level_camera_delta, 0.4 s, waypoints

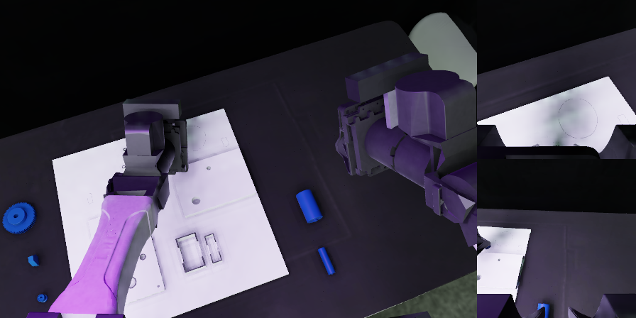R 165 531 270, -31 65 70, 92 0 40, 28. L -143 719 351, 2 63 77, 100 -1 -2, 42. Camera 761, -1 91 42, 100 1 0

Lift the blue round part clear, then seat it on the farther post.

R500500500500500500500 L499509495498500500499
